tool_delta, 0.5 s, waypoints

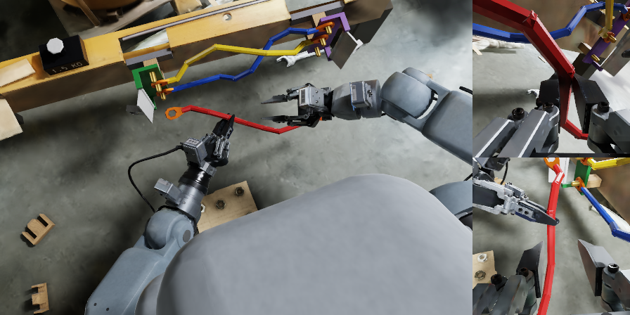R 67 916 269, -88 47 4, -1 -11 99, 34. L -15 956 263, 44 12 89, 80 -51 -33, 13. Camera 1206, 0 98 17, 100 0 0

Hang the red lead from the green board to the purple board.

R500499501500500500501 L520514503493503512487
